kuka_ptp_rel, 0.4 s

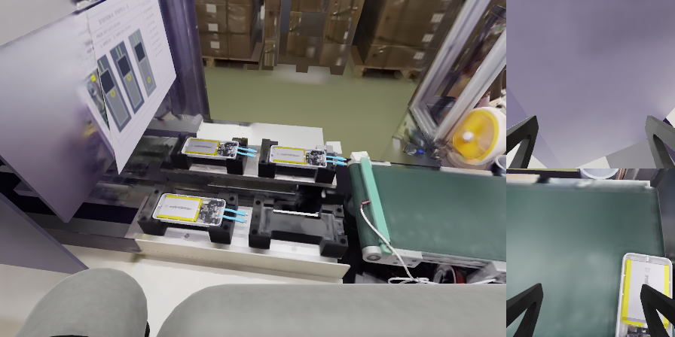R joints -66 93 -101 -64 91 -4 -33, 307 -662 275, 66 -10 -74, -12 -99 3, 84. L joints 44 17 125 -132 27 -37 -84, 162 463 503, 91 25 -32, -34 3 -94, 89. Torso joints 668. Base. Camera 62 59 676, 69 -1 -72, 0 -100 1

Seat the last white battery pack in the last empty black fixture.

R: PTP_REL {A1 11.92, A2 -5.22, A3 5.97, A4 16.74, A5 9.20, A6 -0.09, A7 -6.63}
R: GRIP(79.7)
